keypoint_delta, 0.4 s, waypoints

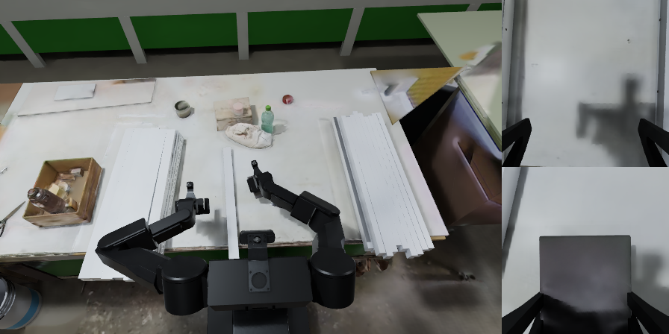R 13 1217 692, -15 91 38, 94 1 34, 63. L -270 1151 535, -4 92 38, 100 0 9, 97. Camera 1273, -1 84 55, 100 2 0

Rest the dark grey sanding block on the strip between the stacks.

R416494467520499495431497488 L500500500505500501496500500
